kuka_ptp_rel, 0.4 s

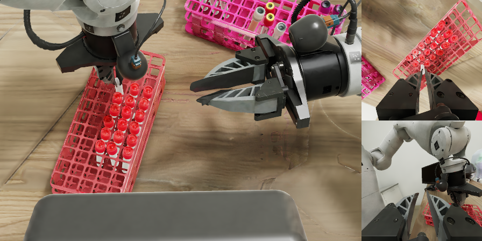R joints -35 -32 10 -88 76 -5 73, 337 -43 242, -22 97 0, 93 22 -29, 26. L joints 154 83 -121 -84 -33 -12 -44, 438 72 97, 0 0 -100, -50 87 1, 9. Camera 6 -4 842, 44 -2 -90, -1 -100 1

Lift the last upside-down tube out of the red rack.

R: GRIP(25.5)
L: PTP_REL {A1 -2.05, A2 -0.51, A3 -0.54, A4 -0.92, A5 -0.82, A6 -0.43, A7 -1.31}
L: GRIP(0.0)
